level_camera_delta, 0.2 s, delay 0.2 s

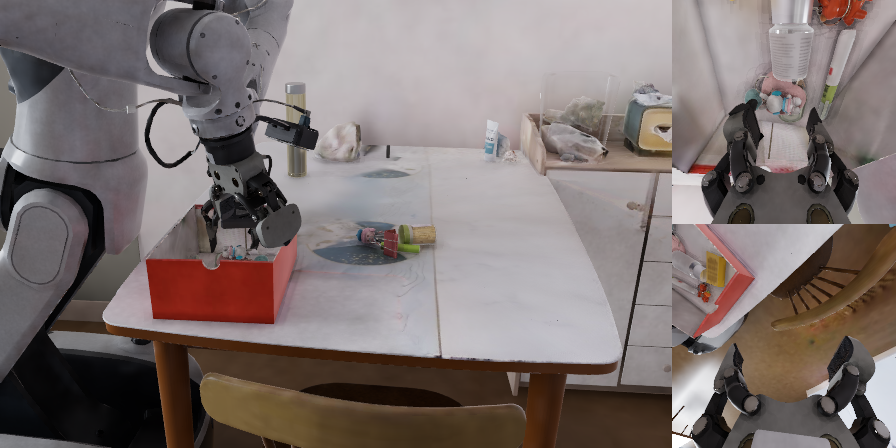R -101 309 782, 19 97 18, 69 0 -73, 119. L -186 460 1101, 0 100 0, -98 0 -18, 62. Camera 512, 0 36 93, 100 0 0

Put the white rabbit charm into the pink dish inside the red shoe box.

R500500500500500500501 L501471504500500500501
